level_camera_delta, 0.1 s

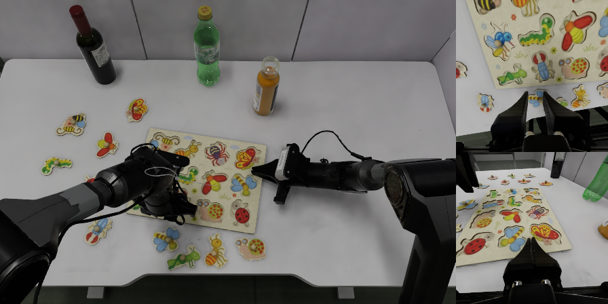R 79 830 350, -85 47 24, 28 0 96, 0. L -126 790 236, -3 100 -3, 96 2 -26, 27. Camera 847, 1 90 43, 100 -1 0

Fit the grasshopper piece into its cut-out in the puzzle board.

R504508500498501497500 L519490462503494497501
